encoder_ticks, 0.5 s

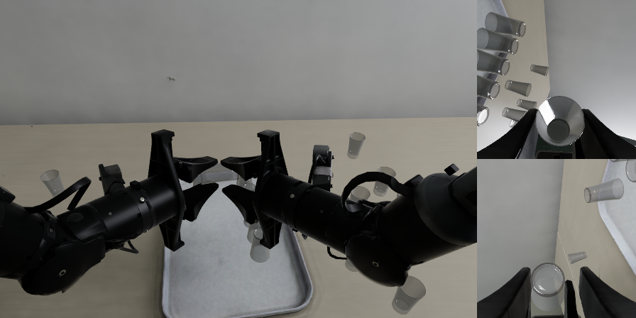R joints 33 112 -37 -14 -56 107, 357 -8 147, 68 70 -21, -28 -2 -96, 38. L joints -36 105 -34 6 -54 -103, 355 30 154, 75 -63 -22, 28 -1 96, 32. Camera 6 -21 462, 78 1 -63, 0 -100 -2
2425,3326,1627,1892,1411,3262,38,1637,3243,1662,2112,1430,880,32

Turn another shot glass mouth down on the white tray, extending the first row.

2431,3329,1627,1903,1407,3260,35,1639,3244,1668,2117,1430,874,28
